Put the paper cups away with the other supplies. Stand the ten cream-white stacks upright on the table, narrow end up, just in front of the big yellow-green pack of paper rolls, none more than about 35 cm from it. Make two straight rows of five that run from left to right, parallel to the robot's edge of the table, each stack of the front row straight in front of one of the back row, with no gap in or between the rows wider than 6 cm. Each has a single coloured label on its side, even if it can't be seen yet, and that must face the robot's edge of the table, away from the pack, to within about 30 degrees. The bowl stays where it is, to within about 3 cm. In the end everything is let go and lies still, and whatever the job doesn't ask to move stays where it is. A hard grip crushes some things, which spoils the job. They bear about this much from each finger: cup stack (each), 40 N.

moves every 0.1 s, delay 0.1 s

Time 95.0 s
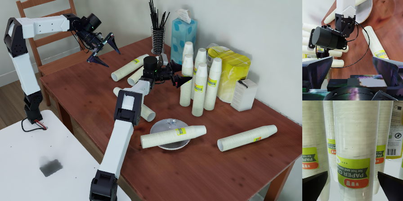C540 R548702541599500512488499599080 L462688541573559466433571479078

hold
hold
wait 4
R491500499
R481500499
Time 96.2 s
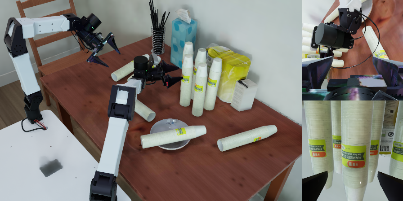C540 R535700539599501515485501599080 L462688541573559466433571479078

R494514472494493508500
R501515468494493510500
R507517469495494510500
R510522469495495511500
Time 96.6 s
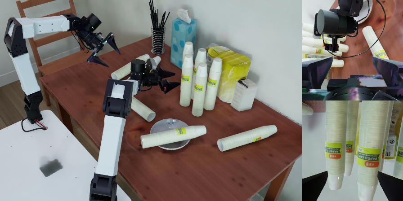C540 R534705526597513521478508597080 L462688541573559466433571479078

R505515482497497507500
R509512482497498507500
R512515477496498509500
R517518471495498511500
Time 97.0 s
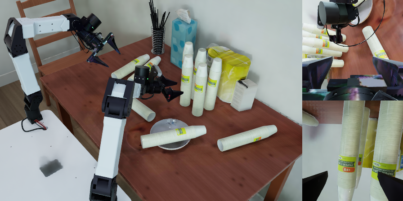C540 R537710518594525523474511596080 L462688541573559466433571479079

R512512480497499508500
R515510483498500507500
R519511482497499509500
R527512475496500510500
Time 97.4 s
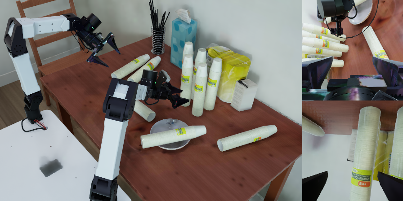C540 R543714510591535522472513595080 L462688541573559466433571479079

R519509482497500507500
R518508486497499507500
R522508487497499508500
R532506481496500509500
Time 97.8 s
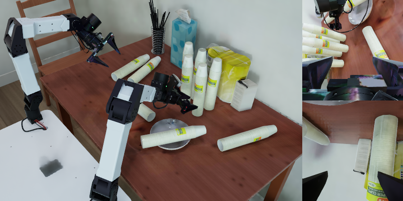C540 R554717501587546519472514595080 L462688541573559466433571479079

R522504486497500506500
R520505488497499506500
R523506488497498507500
R532506482496499507500
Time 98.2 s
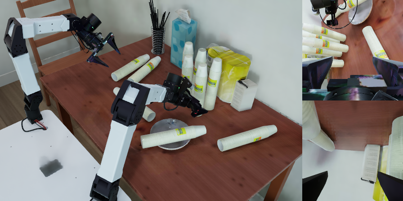C540 R564718496583553518471515594080 L462688541573559466433571479079

R522507486497500505500
R520508488497499506500
R523509488497498507500
R531510480496499508500
